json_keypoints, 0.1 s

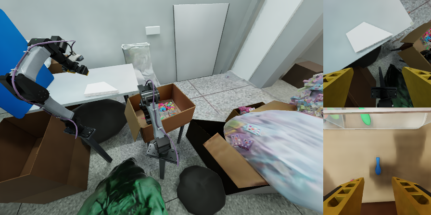R 300 -117 -123, 13 -11 -99, -85 -53 -5, 49. L 280 364 300, 45 2 -89, 2 -100 -1, 93. Camera -260 -366 715, 66 17 -74, 26 -97 1
{"right": {"points": [284.4, -104.6, -4.4, 329.1, -99.1, -120.9, 270.3, -135.6, -124.6]}, "left": {"points": [226.2, 361.2, 407.1, 281.3, 307.3, 299.2, 279.0, 420.3, 300.7]}}

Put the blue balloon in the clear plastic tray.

{"right": {"points": [291.5, -99.6, -23.8, 332.3, -96.7, -141.6, 274.5, -132.6, -142.8]}}
